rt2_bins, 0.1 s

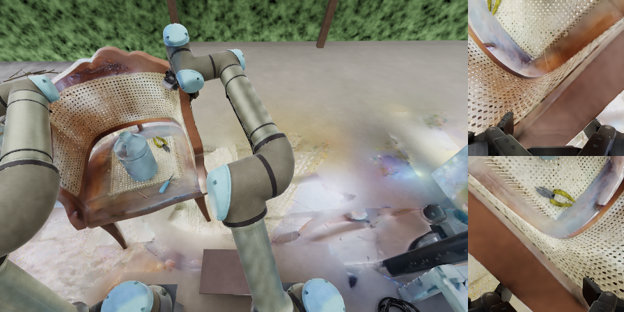R 743 190 401, 39 16 -91, 44 83 34, 83. L 573 714 400, 41 10 -91, -86 38 -34, 83. Camera -64 -24 930, 65 -1 -76, -1 -100 0

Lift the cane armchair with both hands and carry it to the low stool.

0 128 128 129 129 128 126 75 128 128 128 128 128 130 74
